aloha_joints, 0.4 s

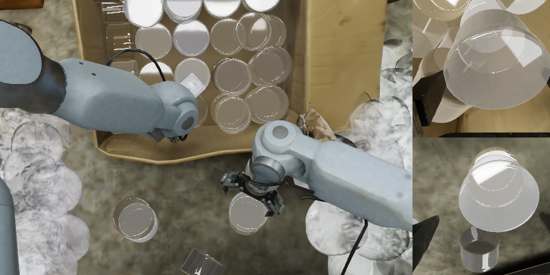R joints -23 52 -46 98 148 -4 76, 307 -91 148, -15 12 -98, -49 -87 -3, 101. L joints 149 79 -67 -86 -128 29 -38, 508 120 186, 31 20 -93, -64 -68 -36, 92. Camera 103 4 1195, 33 0 -94, -1 -100 0
[2.606, 1.372, -1.161, -1.505, -2.233, 0.510, -0.663, 0.91, -0.395, 0.902, -0.795, 1.716, 2.586, -0.076, 1.325, 1.00]

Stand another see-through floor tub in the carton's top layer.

[2.607, 1.375, -1.162, -1.503, -2.231, 0.513, -0.661, 0.75, -0.392, 0.884, -0.811, 1.716, 2.608, -0.062, 1.332, 1.00]
